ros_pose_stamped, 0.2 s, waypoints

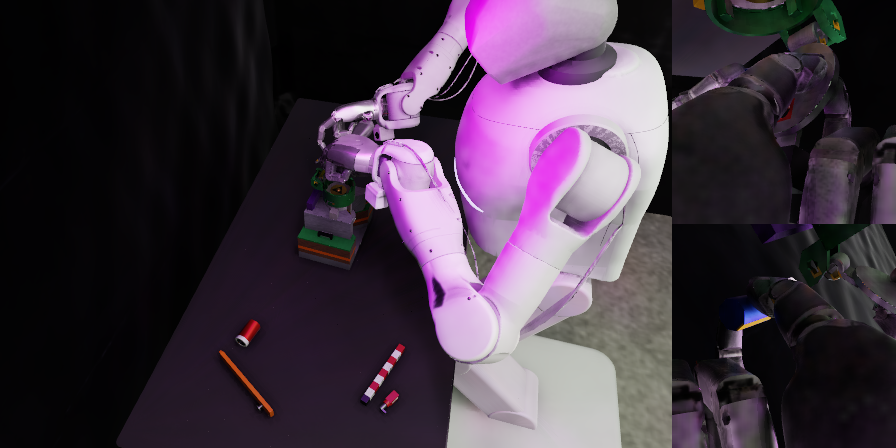R 473 -99 180, 34 70 -63, -94 29 -19, 15, tips -45 -82 197, -44 -104 196, -28 -77 98, -6 -78 91, 12 -85 82. L 437 31 232, 51 -17 -84, 85 -3 53, 4, tips -41 90 190, -42 101 190, -26 79 99, -6 81 93, 13 87 83. Camera 227 890 994, 16 -67 -72, -97 -22 0
right_pose: {position: {x: 0.4732, y: -0.0988, z: 0.1798}, orientation: {x: -0.565, y: 0.702, z: 0.183, w: 0.392}}
right_gripper: {position: 0.0147}
right_thumb: {thumb_x: -0.0455, thumb_y: -0.0821, thumb_z: 0.1973}
right_index: {index_x: -0.0441, index_y: -0.1039, index_z: 0.1965}
right_middle: {middle_x: -0.0280, middle_y: -0.0771, middle_z: 0.0980}
right_ring: {ring_x: -0.0064, ring_y: -0.0776, ring_z: 0.0915}
right_little: {little_x: 0.0123, little_y: -0.0847, little_z: 0.0817}
left_pose: {position: {x: 0.4369, y: 0.0306, z: 0.2317}, orientation: {x: 0.705, y: 0.651, z: 0.138, w: 0.245}}
left_gripper: {position: 0.0036}
left_thumb: {thumb_x: -0.0412, thumb_y: 0.0904, thumb_z: 0.1902}
left_index: {index_x: -0.0417, index_y: 0.1012, index_z: 0.1900}
left_middle: {middle_x: -0.0263, middle_y: 0.0793, middle_z: 0.0991}
left_ring: {ring_x: -0.0061, ring_y: 0.0815, ring_z: 0.0935}
left_little: {little_x: 0.0128, little_y: 0.0866, little_z: 0.0831}

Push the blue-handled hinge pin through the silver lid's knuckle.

right_pose: {position: {x: 0.4732, y: -0.0989, z: 0.1797}, orientation: {x: -0.565, y: 0.702, z: 0.183, w: 0.393}}
right_gripper: {position: 0.0000}
right_thumb: {thumb_x: -0.0455, thumb_y: -0.0820, thumb_z: 0.1973}
left_pose: {position: {x: 0.4389, y: 0.0309, z: 0.2294}, orientation: {x: 0.706, y: 0.651, z: 0.137, w: 0.244}}
left_gripper: {position: 0.0000}
left_thumb: {thumb_x: -0.0414, thumb_y: 0.0900, thumb_z: 0.1904}
left_index: {index_x: -0.0417, index_y: 0.1011, index_z: 0.1900}
